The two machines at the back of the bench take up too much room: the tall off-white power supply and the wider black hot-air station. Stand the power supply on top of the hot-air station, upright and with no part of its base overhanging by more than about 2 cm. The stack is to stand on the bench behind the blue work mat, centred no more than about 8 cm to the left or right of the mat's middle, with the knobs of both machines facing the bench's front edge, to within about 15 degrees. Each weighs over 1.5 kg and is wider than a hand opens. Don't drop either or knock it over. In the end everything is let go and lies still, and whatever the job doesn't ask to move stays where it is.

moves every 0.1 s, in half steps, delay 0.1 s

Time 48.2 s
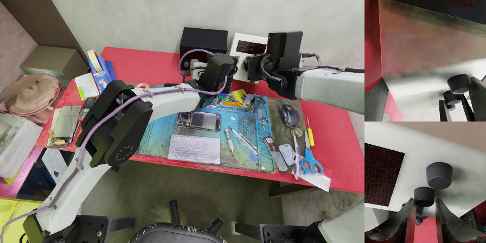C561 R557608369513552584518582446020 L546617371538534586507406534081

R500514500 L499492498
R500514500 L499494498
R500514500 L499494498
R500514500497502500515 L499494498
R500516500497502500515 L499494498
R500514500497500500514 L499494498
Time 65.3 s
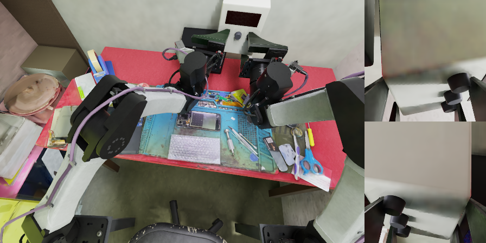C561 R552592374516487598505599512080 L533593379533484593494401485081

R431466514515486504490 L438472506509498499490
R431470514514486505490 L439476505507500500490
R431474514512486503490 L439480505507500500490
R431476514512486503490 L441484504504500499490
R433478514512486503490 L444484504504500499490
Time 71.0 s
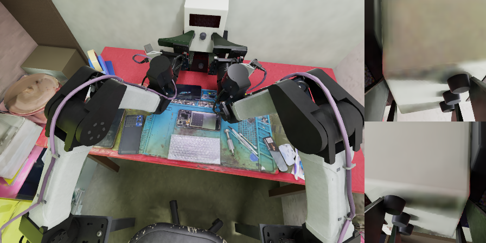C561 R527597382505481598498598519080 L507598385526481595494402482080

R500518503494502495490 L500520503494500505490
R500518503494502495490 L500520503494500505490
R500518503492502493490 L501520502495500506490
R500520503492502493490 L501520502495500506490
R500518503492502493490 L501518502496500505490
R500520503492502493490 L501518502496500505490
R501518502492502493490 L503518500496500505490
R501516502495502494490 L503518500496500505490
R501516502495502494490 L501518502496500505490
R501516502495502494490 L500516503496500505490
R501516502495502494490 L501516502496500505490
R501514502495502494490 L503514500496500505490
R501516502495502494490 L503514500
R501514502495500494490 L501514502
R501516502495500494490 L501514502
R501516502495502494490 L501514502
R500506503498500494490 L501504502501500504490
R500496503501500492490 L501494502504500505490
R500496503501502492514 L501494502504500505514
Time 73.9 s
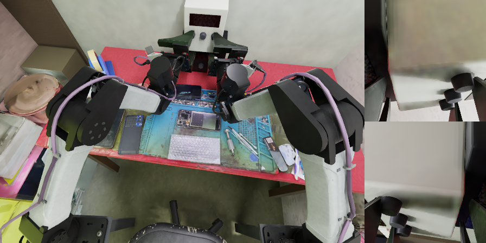C561 R528598382507484598497599517087 L508599385527482595489402485087

R490492473488500494500 L489490471490492517500
R486490471488500497500 L491488467487492517500
R489488471487502499500 L491486467486492515500
R488478477493500500500 L494474475491492511500
R487466485 L494460482496494508500
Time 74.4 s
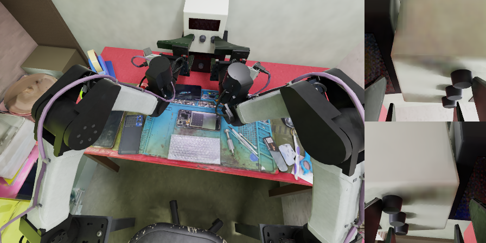C561 R529600377509494599502600506087 L506601381526491596495400492087

R486456491504496505500 L496448488500496507500
R483448490506496505500 L496438488504496505500
R483440490508496507500 L496430488505496504500
R483432490509494506500 L495424486507496502500
R480434490510494507500 L496426488508498501500
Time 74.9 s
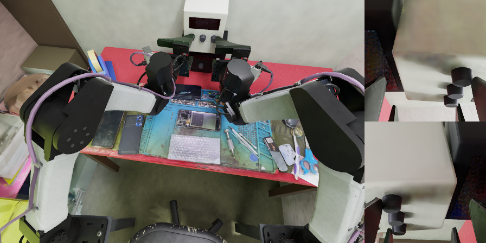C561 R530599377511499599504600501087 L506600380526497597499400497087

R479436491513492508500 L496430488510498500500
R479434491517492510500 L496426488513498498500
R477426492521492512500 L496404488520498493500
R477420492524492512500 L497394490525498490500
R477418492524492512500 L497392490525498490500
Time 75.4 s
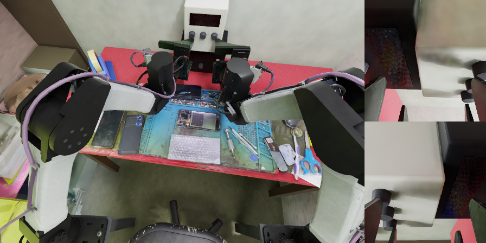C561 R530601376511503599506600496087 L506605380526505597504400504087

R477420492524492512500 L496390491525498487500
R478428494521492512500 L497394492525498487500
R485446496517494510500 L496414495521496487500
R493468500512496506500 L496446498516498491500
R494484502508496504500 L497478500506498495500
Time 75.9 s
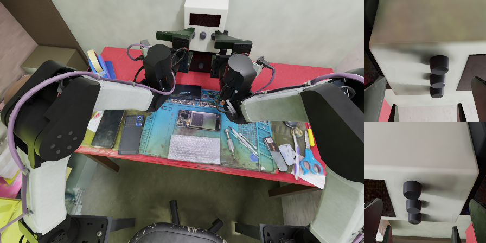C561 R528593375510496599502600504087 L506593379525496597501400496087

R494492502
R495498504
R498502504 L501504502
R498504504 L501504502
R498506504 L501504502
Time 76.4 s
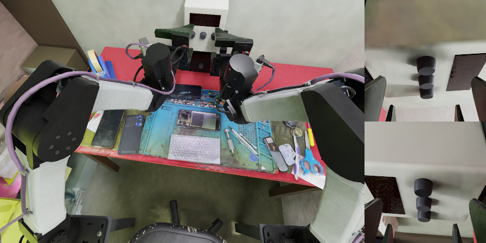C561 R528591375508493599501600507087 L506591379524493597500400493087

R501506504 L501504502
R502508503 L501504502
R501512502 L501504502
R501512502 L501504502
R501512502 L501504502
R503510510 L501504509
R505512516 L503504515
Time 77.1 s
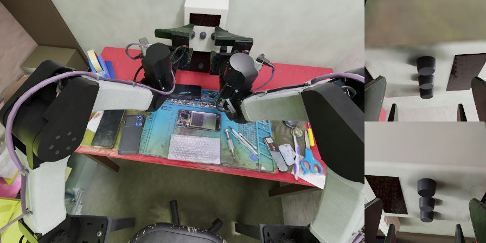C561 R527590375508492599500600508087 L506591379524493597500400493087

R504512522 L504504522
R503524525493500498500 L504506529
R507534527490502497500 L505520531
R511538529489502495500 L506540532492502503500
R513540528489502495500 L506556532489502505500
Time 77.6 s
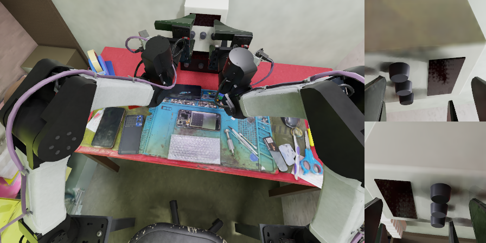C561 R526586378507489599498599511087 L507583381524488596496401488087

R513540528489502495500 L503564535486502508500
R509540523489502495500 L501562532486502508500
R512538523489502495500 L498554531488502507500
R514538522489502495500 L498554531489502505500
R517538523489502495500 L498556531489502505500
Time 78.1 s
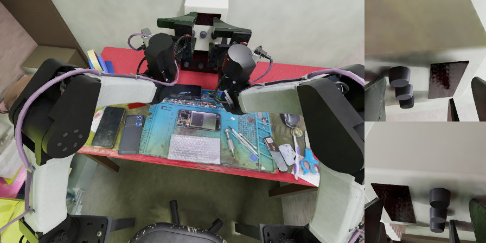C561 R526586381507489599498599511087 L508584383524488596497401489087

R517540523489502495500 L498556531489502505500
R514540519489504495500 L496556528488502507500
R515540517489504495500 L496556525488502507500
R515540514489504495500 L494556522488502507500
R514540512489504495500 L495556521489502505500
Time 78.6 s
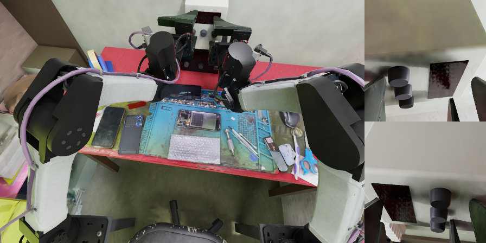C561 R526586383506489599498599511087 L509584385524488596497401489087

R514540512489504495500 L495556521489502505500
R514540512489504495500 L495556521489502505500
R514536509489504495500 L494554519489500505500
R511526505492502496500 L494544512490500507500
R506510501 L495526506494500505500
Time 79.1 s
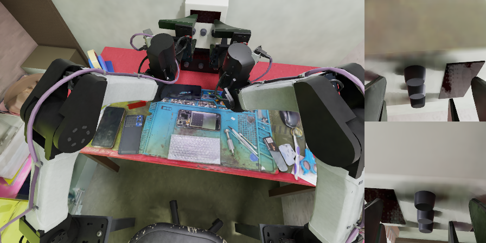C561 R528590384507493599500600507087 L508589387525491596498400492087

L498506501
L502494499
L502492499
L502492499
L502490499
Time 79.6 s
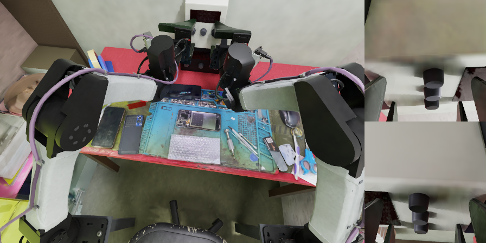C561 R528591385508494600500600506087 L508592388525495597500400495087

L502490499
L502490499
L502490499
L502490499
L502492499
R497498482 L500490483
R495498466 L496490468
R496492451496500501500 L491488450497500500500
R498470442497502502500 L484480437494500499500
R498434432496500508500 L476444431493498498500
R498418427493502510500 L476416426491498494500
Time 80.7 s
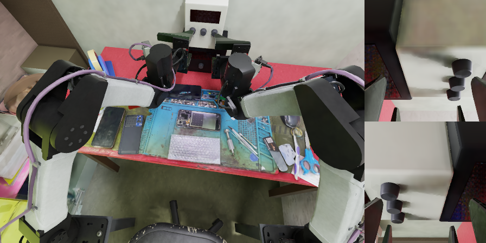C561 R529598379507502600503600498087 L505599383525502597504400501087

R507428425485504511500 L475416424484498495500
R512448435479504508500 L474440430478498497500
R512474442475504506500 L474468437474498499500
R509494459479504505500 L481498454476498501500
R506502461480504503500 L484510457477498502500
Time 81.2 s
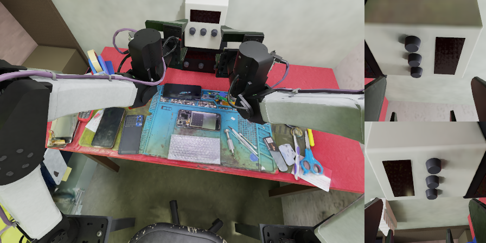C561 R531586368506509599499600491087 L500585373525507597502400507087

R504502462481504504500 L485508459478498501500
R506492461484504505500 L484498455480498500500
R507478462489504505500 L484482457484498499500
R507476465491504504500 L487478458488498497500
R505482466490504503500 L488484459488498497500
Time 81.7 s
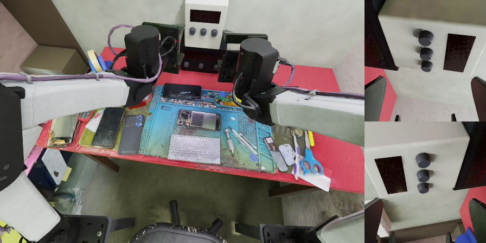C561 R532587364506519598498598481087 L498586370524518595505402517087

R505484466490504503500 L488490459486498498500
R504484468491504504500 L487492462487498499500
R503482473495504504500 L490492465492500499500
R502482479 L493492470493500498500
R501482482 L496492474495500496500
